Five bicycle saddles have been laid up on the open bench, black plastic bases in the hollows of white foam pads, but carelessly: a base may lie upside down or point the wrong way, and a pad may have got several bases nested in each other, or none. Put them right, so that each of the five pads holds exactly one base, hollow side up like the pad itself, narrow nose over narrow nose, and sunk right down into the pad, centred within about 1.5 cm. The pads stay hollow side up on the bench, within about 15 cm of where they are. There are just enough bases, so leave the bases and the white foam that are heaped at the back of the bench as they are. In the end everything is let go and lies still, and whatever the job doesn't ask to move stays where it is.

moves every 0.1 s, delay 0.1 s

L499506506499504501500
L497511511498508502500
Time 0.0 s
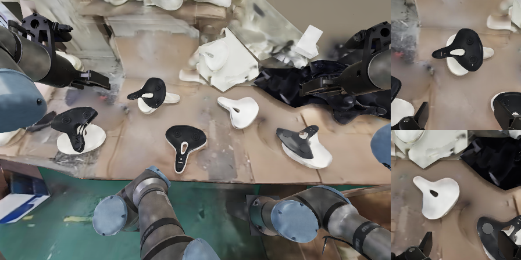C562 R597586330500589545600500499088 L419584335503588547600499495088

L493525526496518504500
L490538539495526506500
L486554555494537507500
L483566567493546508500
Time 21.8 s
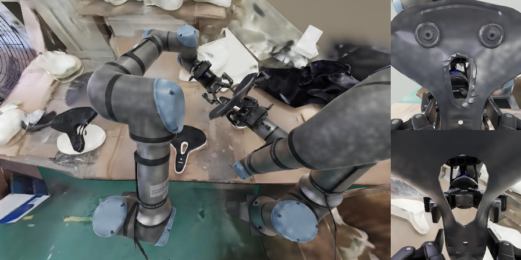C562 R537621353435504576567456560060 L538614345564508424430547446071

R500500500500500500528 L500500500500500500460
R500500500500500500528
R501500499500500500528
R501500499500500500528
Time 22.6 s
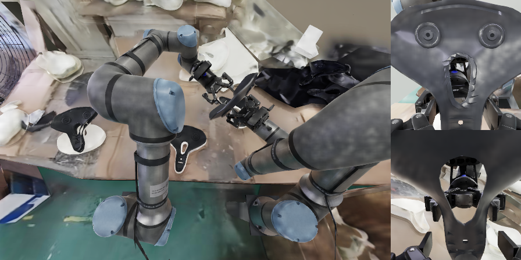C562 R539621351435504576567456560088 L538614345564508424430547447071

R559490462493501493500 L498511524505498513490
R574488459490501490500 L500518533509497520490
R583486462487502487500 L509528541513494530490
R588486465485502485500 L516535546517491538490
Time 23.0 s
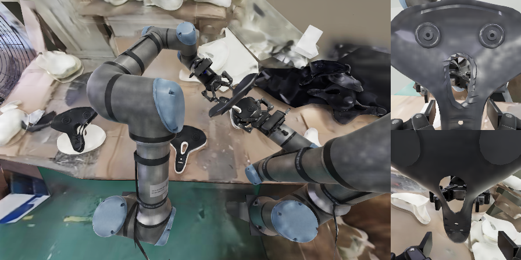C562 R551619343436510576565456562088 L538616350563517424426543448071

R589486468484502484500 L524540549521487543490
R589486470483502483500 L529543551523484546490
R590485471482502483500 L532545552525480546490
R592484471482502482500 L534545553526478546490
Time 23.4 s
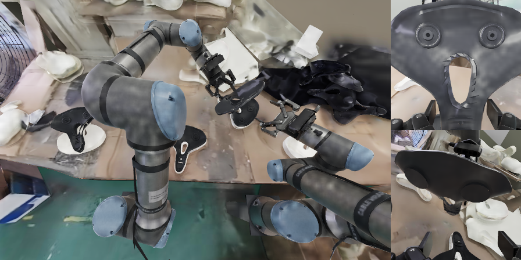C562 R572616337440528575561455566088 L542626360557549435419524447071

R598482470481502481500 L534545553528475544490
R604480468480502480500 L534544554529473542490
R613478465478502478500 L532541550528473537490
R621476462476502477500 L529537546527474532490
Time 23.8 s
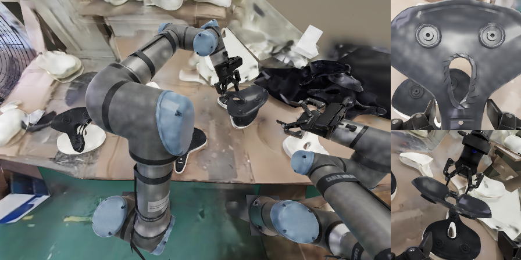C562 R591614332446546571556456571088 L550638372542581459423507436071

R628474459475503475500 L524530537523479525490
R633472456474503474500 L519526529518483519490
R636472454473503473500 L513518520512489512490
R634472453473502474500 L508512512507493507490
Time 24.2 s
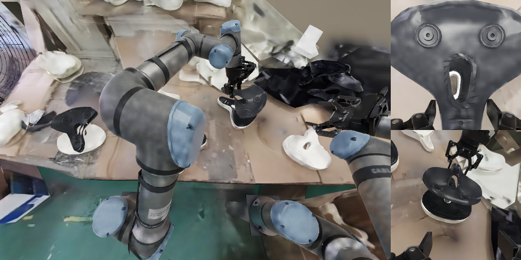C562 R616610327458565563551459576088 L556645382527595483435505424071

R628474455474502475500 L504507507504496504490
R621475458475502476500 L502504504502498502490
R615477462477502477500 L501502502
R611478466478502477500 L501502502
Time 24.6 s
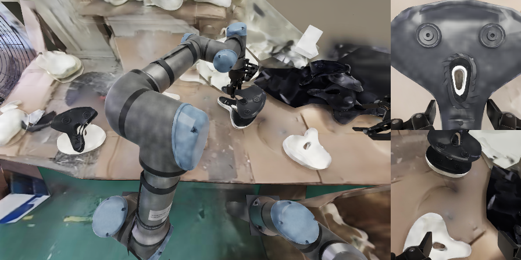C562 R648603317476585547544466583088 L557647384523597489438505422071

R601480470480502480500
R591482474482502481500
R572486479486502485500
R556489484489502489500
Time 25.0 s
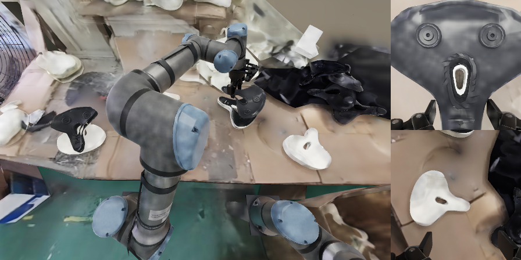C562 R672599309492594532540473587088 L558648384523597489438505421071

R537493489493501493500
R522496493496501496500
R512498496498500498500
R506499498
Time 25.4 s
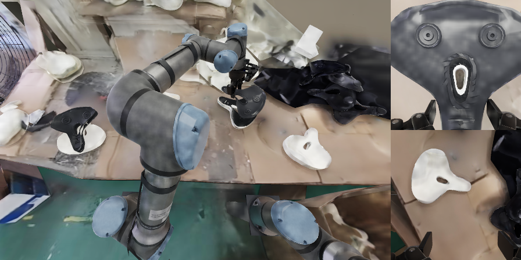C562 R683597306500597525540477589088 L558648384523597489438506421071

R503499499
hold
hold
hold
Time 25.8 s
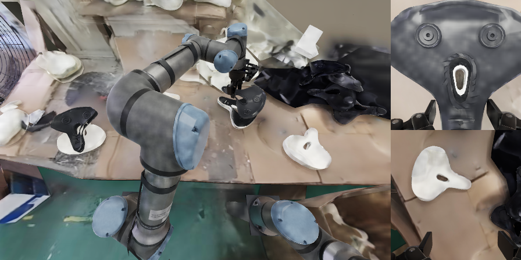C562 R684597306500597525539477589088 L558648384523597489438505422071

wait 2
L499508500
L499516500499500499490
L499531500
L499545500497500498490
L499550500497500499490
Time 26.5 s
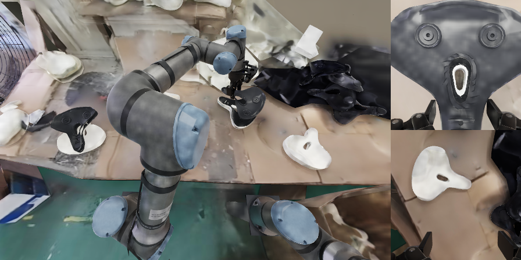C562 R684596306500597525539477589088 L558651384523597488438506422071

L499549500
L499540500
L499532500
L500521500
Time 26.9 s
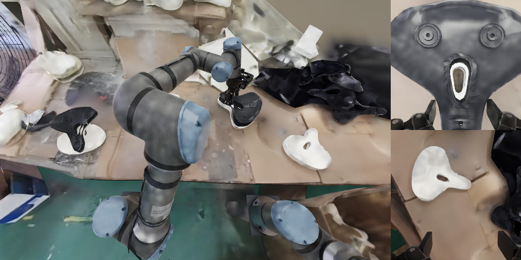C562 R684596306500597525539477589088 L557661384524596486438504421071

L500514500
L500508500
L500505500
L500504500500500500517
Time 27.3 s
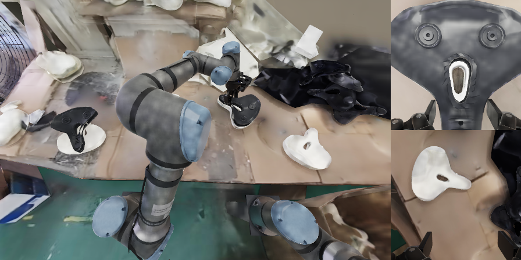C562 R684596306500597525539477589088 L557665384524596486438504421071

L500503500500500500517
L500503500500500500517
L500502500500500500517
L500501500500500500513
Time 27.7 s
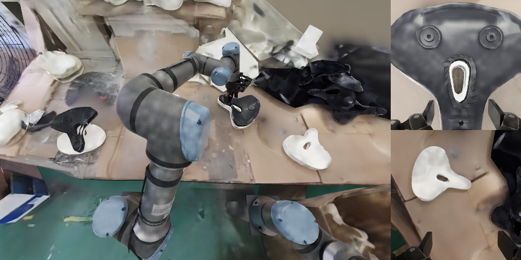C562 R684596306500597525539477589088 L557666384524596486438504421088

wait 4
R493502504499497499500 L499493501
R487505508499493497500 L497487502
R471511517497484494500 L487475500499496501500
R458515525496475492500 L478463500500493501500
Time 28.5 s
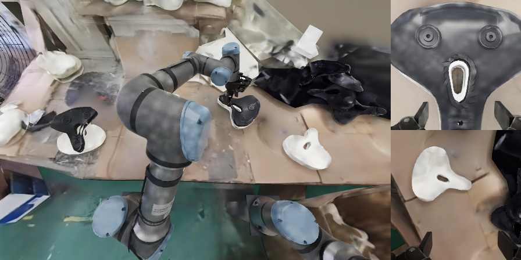C562 R683597307501597524537477590088 L557666384524596486438504421087

R440522536495464489500 L459452494499484503500
R427527544493456487500 L443447488498476505500
R417530550492450486500 L425448479498467507500
R411533553491447485500 L412450473497459508500
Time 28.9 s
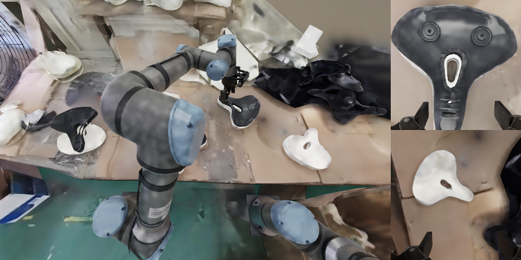C562 R670602315503598521510479597088 L549656383523596488448502415087

R407534555491445485500 L404453468497454508500
R406534555490444486500 L399455465498451508500
R405534556489443487500 L397457464498449507500
R404534556489443487500 L395457463499448507500
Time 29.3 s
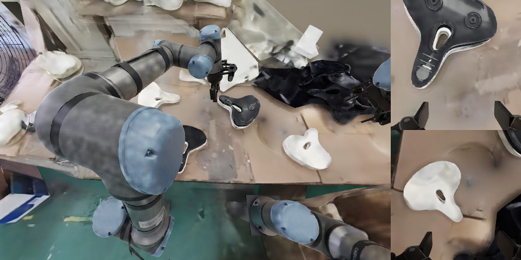C562 R649610328506599515464488593088 L527644376520598493481497402087

R404534556488442488500 L395458462499448506500
R404535556487442489500 L395458462499448505500
R404535556486442490500 L395458462500448504500
R404535556486442491500 L395458462500448504500
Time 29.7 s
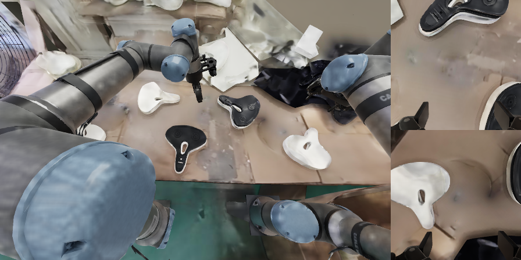C562 R626618342511599509425502566088 L501634368516599500524496403087

R404534557485443492500 L395458462501447503500
R404534557485443493500 L395458461501447502500
R403534557484443494500 L395458461502447501500
R403535557484443495500 L395458461502447500500
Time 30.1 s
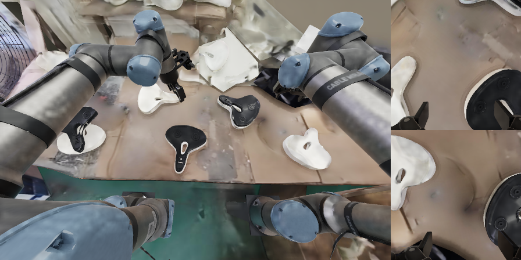C562 R600627358515599502403514517088 L473623359512599507567497426087

R404535557483443496500 L395458461503448499500
R404535556483443497500 L395458461503448499500
R406534555482444497500 L396459461504448498500
R408534554482446498500 L396459462504448497500
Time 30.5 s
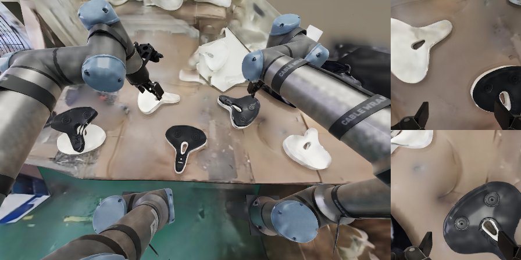C562 R581634370518598497405517474088 L450614351508599513590498457087

R417531549483451499500 L399460462505449496500
R425528545485456500500 L401460463505450495500
R441522535488465500500 L410464466505455495500
R454518527490473500500 L419467469505459495500
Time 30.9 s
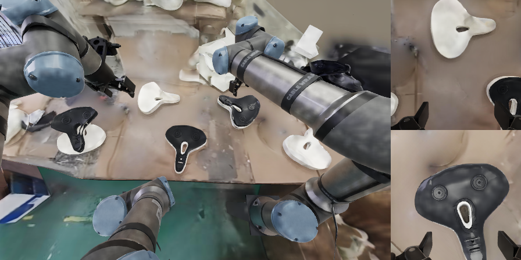C562 R560641382521597491424511436088 L425605343505598519600496498087

R469512518493482500500 L436472476504468497500
R481507511496490500500 L450478481504475497500
R490504506498495500500 L468485487503484498500
R495502503 L481490492502490499500
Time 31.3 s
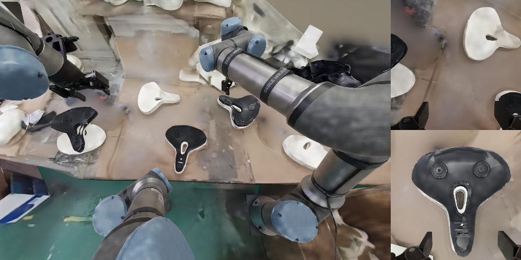C562 R552644387523597489437507423088 L409598337502597523596492526087

R498501501 L490494496501495500500
L495496498
L498497499
L499497499
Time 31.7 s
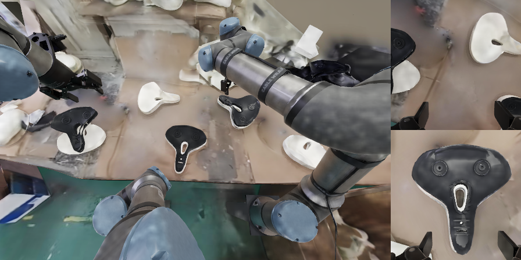C562 R551645388523597489438506422088 L405597335501597525594491532087

L499498499
hold
hold
hold
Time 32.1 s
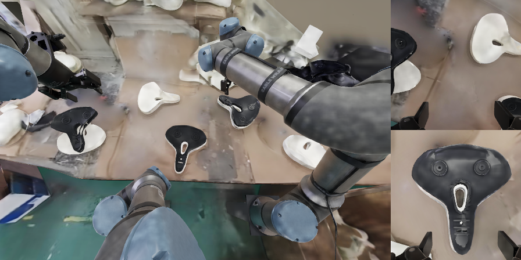C562 R551645388523597489438506422088 L405596335500597525594491532087

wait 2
R502510499
R504520498
R509540496500499501500
R513556494
R514560493
R514560493
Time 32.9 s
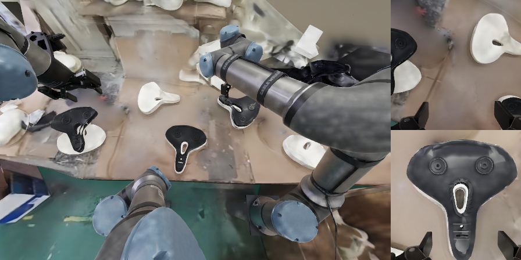C562 R552652387523597489438506422088 L405596335500597525594491532087

R511548494
R509538495
R506525497
R504515498
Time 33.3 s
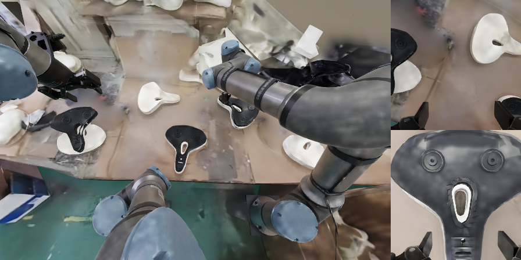C562 R555665386522597489438506421088 L405596335500597525594491532087

R503509499
R502505499
R501503499500499500460
R501502500500499500460
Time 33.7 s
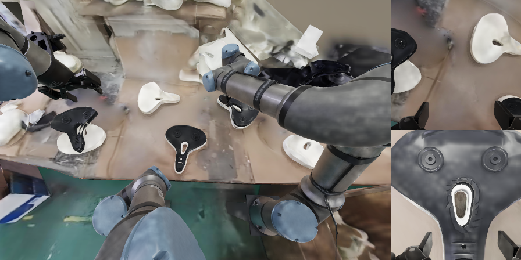C562 R556667385522597489438506421088 L405596335500597525594491532087

R500501500500500500460
hold
R500499500500500500460
R500499500500500500460
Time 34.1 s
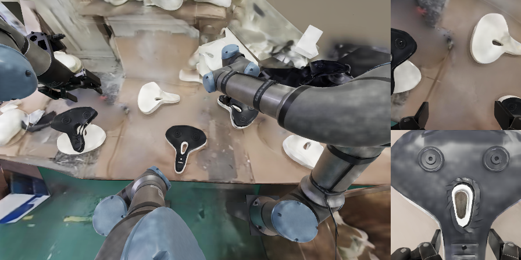C562 R556668385522597489439506421067 L405596335500597525594491532087

R500499500500500500460
R500493500500500500460
R500486500
R507475497500503501490
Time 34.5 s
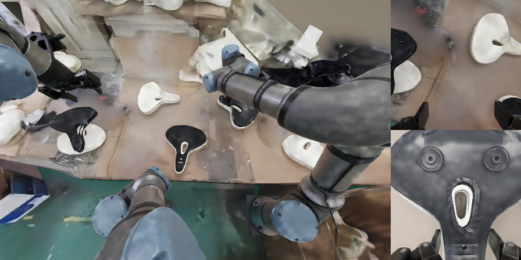C562 R556668385523597489439505421067 L405596335500597525594491532087

R514465494501506501490
R531461485502513503490
R547460477503519503490
R566467466503527504490
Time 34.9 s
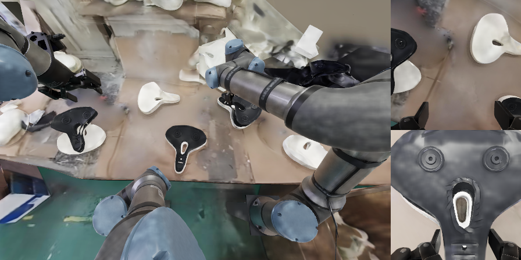C562 R559661383521597488435505424067 L405596335500597525594491532087

R582475458504533505490
R592483452503538506490
R598489449503541506490
R601493448502542506490
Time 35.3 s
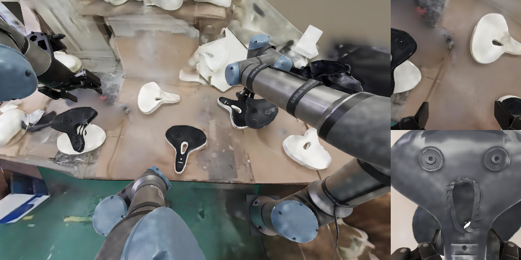C562 R578654374514598486418504443067 L405596335500597525594491532087

R602496447501542505490
R602497447500543505490
R603498446499543505490
R603499446498543504490
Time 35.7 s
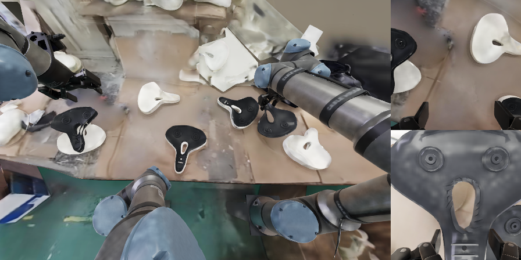C562 R602653362505599484403501475067 L405596335500597525594491532087

R603500446498543504490
R603501446496543504490
R603502446496542504490
R601505447494542503490
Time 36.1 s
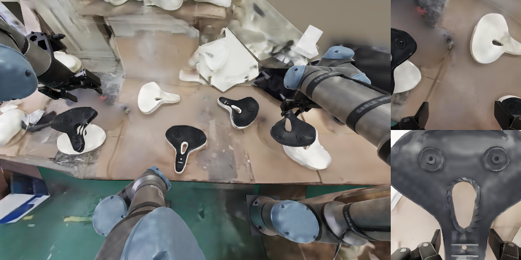C562 R627653349495598482401497511067 L405596335500597525594491532087

R600508448494541503490
R590511453493537503490
R582512458494533502490
R564511467495526502490
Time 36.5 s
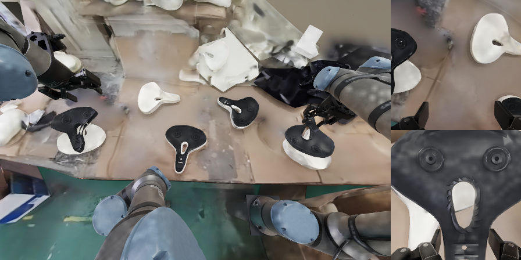C562 R651655336486597480410496544067 L405596335500597525594491532087

R550509475496520501490
R532506484497513501490
R519504490498508501490
R510502495499504500490
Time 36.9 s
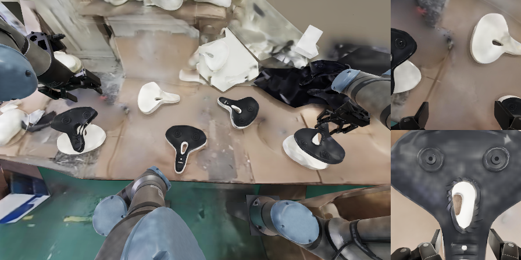C562 R664658329481596479420497559067 L405596335500597525594491532087

R505501498
R502500500
hold
hold
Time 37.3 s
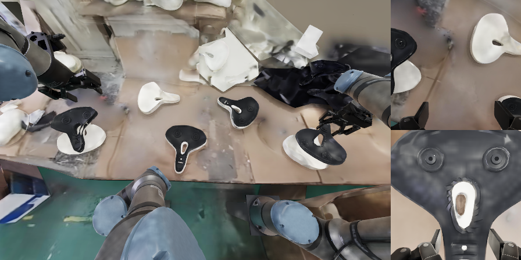C562 R666658329481596479421498561067 L405596335500597525594491532087

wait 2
R500508500
R499517500
R499534500
R498548499498500500490
R498551499
R497550499
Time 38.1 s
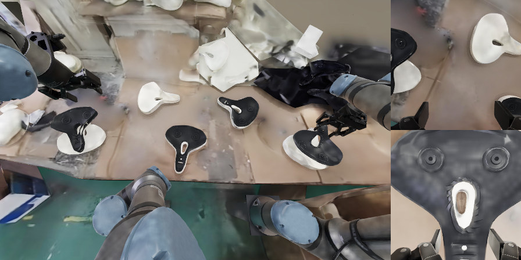C562 R666664329481596479421498562067 L405596335500597525594491532087

R498540499
R498531499
R498521499
R498513499
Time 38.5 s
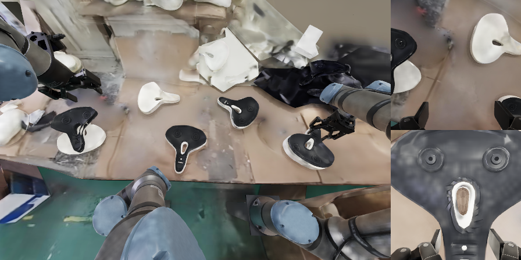C562 R666674329481596478421499562067 L405596335500597525594491532087

R498508499
R499505498
R499503498500500500520
R499503498500500500520
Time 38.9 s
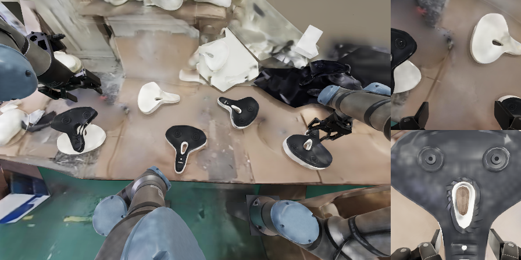C562 R665676329481596478421499562067 L405596335500597525594491532087

R499502498500500500520
R499502498500500500520
R499501498499500500520
hold
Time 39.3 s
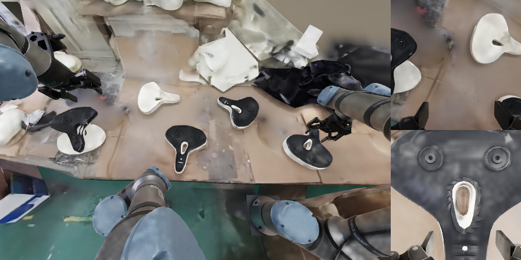C562 R665677329481596478421499562085 L405596335500597525594491532087

hold
hold
hold
hold
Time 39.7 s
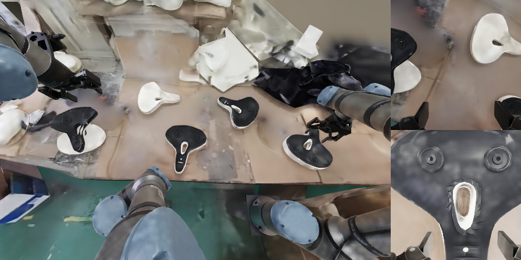C562 R665677328481596477421499562087 L405596335500597525594491532087

hold
R501495502 L495504499
R502490503 L490508497
R504478506 L476518493502499501500
R507467509 L464527490503499502500
R510452512 L448539485504499503500
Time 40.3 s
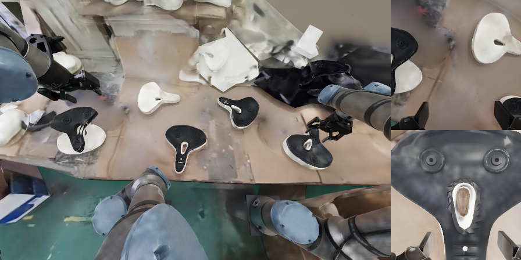C562 R665675329481595477421499562087 L402598334500597525594491532087

R512441514 L435548481505499504500
R513438514 L426556477505499505500
R512439514 L420560475506499505500
R510449512 L417563474506499505500
